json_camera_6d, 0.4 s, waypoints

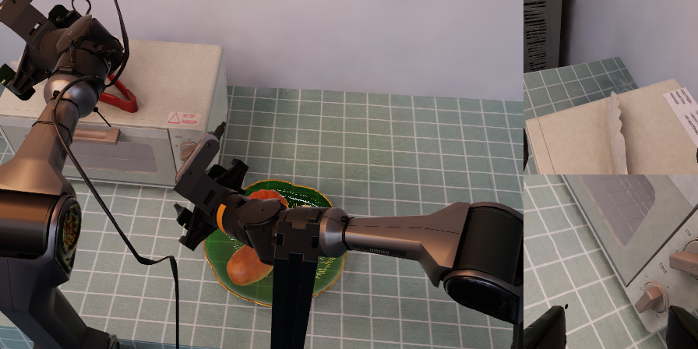R -107 30 910, -53 -16 83, 54 -82 18, 49. L -350 -182 889, -65 -11 75, 51 -80 32, 91. Camera 926, 0 -58 -81
{"right": {"position": [-0.107, 0.030, 0.910], "rotation": [-0.653, -0.548, -0.523, 0.542, -0.820, 0.183], "gripper": 0.049}, "left": {"position": [-0.350, -0.182, 0.889], "rotation": [-0.568, -0.589, -0.576, 0.507, -0.801, 0.319], "gripper": 0.091}}

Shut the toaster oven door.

{"right": {"position": [-0.106, 0.030, 0.906], "rotation": [-0.648, -0.547, -0.530, 0.534, -0.822, 0.196], "gripper": 0.050}, "left": {"position": [-0.350, -0.182, 0.889], "rotation": [-0.568, -0.589, -0.576, 0.507, -0.801, 0.319], "gripper": 0.092}}
